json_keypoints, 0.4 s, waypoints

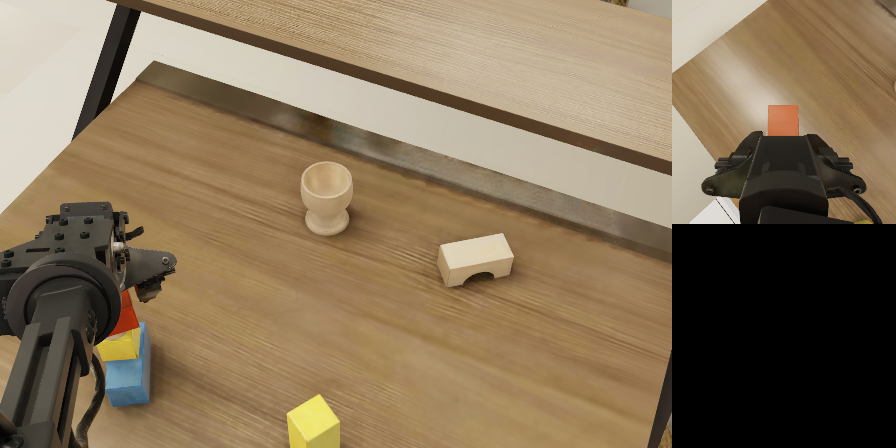R 212 191 112, 32 35 -88, 74 -67 0, 39. Camera -26 -114 604, 58 28 -76, 44 -90 0
{"arm": {"points": [174.2, 148.9, 217.5, 190.1, 210.6, 111.6, 234.0, 171.1, 111.6]}}

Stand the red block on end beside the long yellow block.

{"arm": {"points": [174.4, 149.1, 232.3, 197.5, 203.7, 126.1, 226.6, 177.6, 126.2]}}
